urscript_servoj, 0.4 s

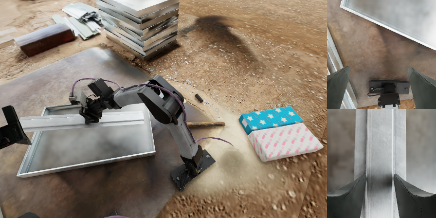R joints 26 117 82 1 -34 -26, 448 84 113, 36 81 -47, 93 -37 7, 43. L joints 10 85 111 -88 4 9, 274 271 316, 47 1 -88, 0 -100 -1, 87. Camera -115 9 714, 53 -35 -78, -55 -84 0
servoj([0.4555, 2.0505, 1.4323, 0.0133, -0.5971, -0.4497]) # right
rq_move(130) # right
servoj([0.1749, 1.4869, 1.9349, -1.5316, 0.0777, 0.1595]) # left
rq_move(0) # left

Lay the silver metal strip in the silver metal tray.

servoj([0.4652, 2.1791, 1.4169, -0.0302, -0.5463, -0.4795]) # right
rq_move(255) # right
